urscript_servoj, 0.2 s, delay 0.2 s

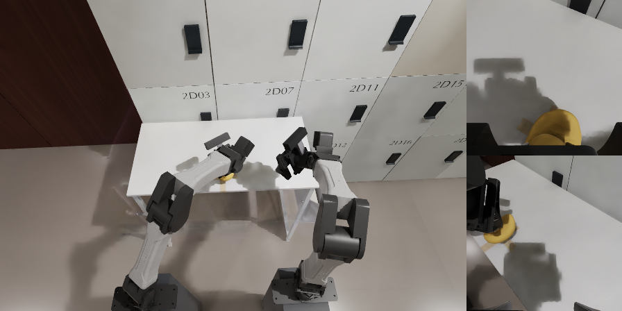R joints -11 95 64 -21 -43 -41, 404 -236 156, 58 58 -57, 71 -70 1, 74. L joints -39 132 107 -44 -39 -62, 443 -8 81, 61 32 -72, 49 -87 3, 41. Camera -123 -47 987, 57 0 -82, -4 -100 -3
servoj([-0.1996, 1.6569, 1.1243, -0.3697, -0.7553, -0.7207]) # right
rq_move(0) # right
servoj([-0.6751, 2.3070, 1.8732, -0.7707, -0.6845, -1.0776]) # left
rq_move(114) # left

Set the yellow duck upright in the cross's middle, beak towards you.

servoj([-0.6845, 2.3770, 1.8757, -0.7728, -0.7337, -1.0811]) # left
rq_move(255) # left
